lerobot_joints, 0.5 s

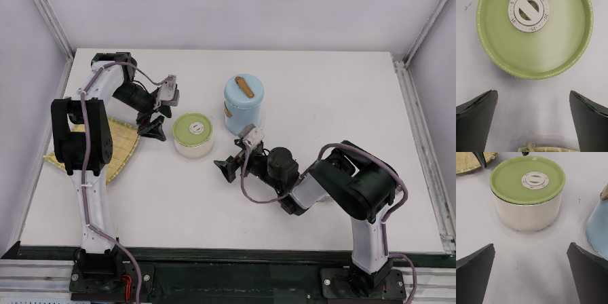R joints 43 114 34 73 -8 -1, 328 30 74, 63 77 -11, 78 -63 0, 78. L joints -1 129 106 -75 48 96, 410 203 80, -8 -73 -67, -100 7 4, 78. Camera -175 13 945, 50 2 -87, 2 -100 0
{"right_j1.pos": 42.7, "right_j2.pos": 113.6, "right_j3.pos": 34.5, "right_j4.pos": 72.6, "right_j5.pos": -8.4, "right_j6.pos": -0.6, "right_grip.pos": 90, "left_j1.pos": -0.6, "left_j2.pos": 128.6, "left_j3.pos": 105.9, "left_j4.pos": -74.7, "left_j5.pos": 47.8, "left_j6.pos": 96.5, "left_grip.pos": 90}

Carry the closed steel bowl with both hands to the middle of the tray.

{"right_j1.pos": 43.9, "right_j2.pos": 119.9, "right_j3.pos": 41.9, "right_j4.pos": 72.4, "right_j5.pos": -5.6, "right_j6.pos": -0.3, "right_grip.pos": 90, "left_j1.pos": 0.0, "left_j2.pos": 130.1, "left_j3.pos": 104.0, "left_j4.pos": -71.8, "left_j5.pos": 51.8, "left_j6.pos": 98.7, "left_grip.pos": 90}
